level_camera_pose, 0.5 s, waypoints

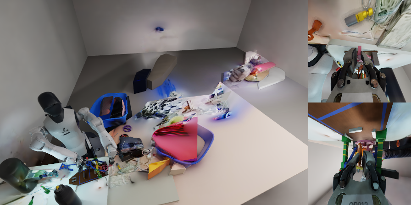R -620 1521 838, 70 71 0, -2 2 100, 7. L -456 1553 891, -16 99 -6, 37 1 -93, 10. Camera 1658, 0 62 78, 100 0 0
R345880459570571500498502600007 L386888473484599494537501407010

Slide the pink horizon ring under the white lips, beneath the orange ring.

R345881460570571501497502600000 L384890472484599494537500407000
